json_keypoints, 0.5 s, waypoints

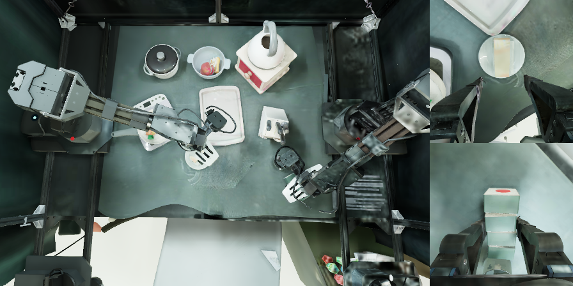R -206 -274 18, -1 0 -100, -58 82 1, 39. L -99 65 101, 0 -2 -100, -68 -73 2, 54. Camera -230 1 946, 18 1 -98, 1 -100 -1
{"right": {"points": [-204.8, -274.5, 138.0, -189.0, -298.0, 17.8, -223.1, -250.1, 18.3]}, "left": {"points": [-98.8, 67.5, 220.9, -124.2, 38.2, 101.6, -74.2, 92.2, 100.4]}}

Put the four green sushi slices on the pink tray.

{"right": {"points": [-205.1, -274.1, 165.1, -191.7, -295.3, 45.0, -220.6, -252.4, 45.3]}, "left": {"points": [-104.6, 80.8, 231.0, -121.0, 50.8, 111.1, -70.6, 95.6, 112.0]}}
